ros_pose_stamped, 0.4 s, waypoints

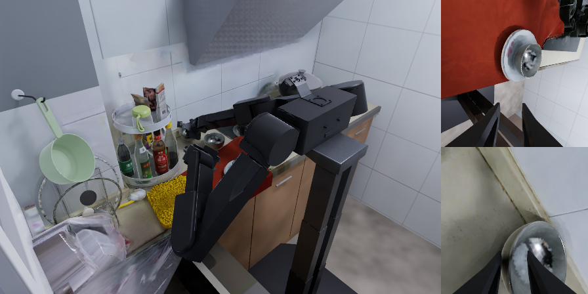R 700 34 51, 72 13 -68, 62 -55 56, 30. L 275 181 172, 14 -71 -69, 7 -69 72, 25. Camera -441 762 890, 63 -53 -56, -64 -76 0
right_pose: {position: {x: 0.7002, y: 0.0336, z: 0.0514}, orientation: {x: 0.794, y: 0.457, z: 0.379, w: 0.133}}
right_gripper: {position: 0.0301}
left_pose: {position: {x: 0.2747, y: 0.1806, z: 0.1718}, orientation: {x: 0.918, y: 0.061, z: 0.050, w: 0.389}}
left_gripper: {position: 0.0253}

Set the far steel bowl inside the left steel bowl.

right_pose: {position: {x: 0.6955, y: 0.0412, z: 0.0487}, orientation: {x: 0.791, y: 0.464, z: 0.377, w: 0.132}}
right_gripper: {position: 0.0279}
left_pose: {position: {x: 0.2737, y: 0.1877, z: 0.1659}, orientation: {x: 0.921, y: 0.069, z: 0.044, w: 0.380}}
left_gripper: {position: 0.0260}
